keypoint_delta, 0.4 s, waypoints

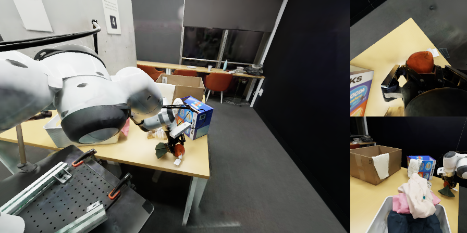R 63 604 577, 37 90 -23, -70 11 -71, 70. Camera 645, 3 52 85, 100 -7 0

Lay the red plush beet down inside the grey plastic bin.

R497489494475501466531492523
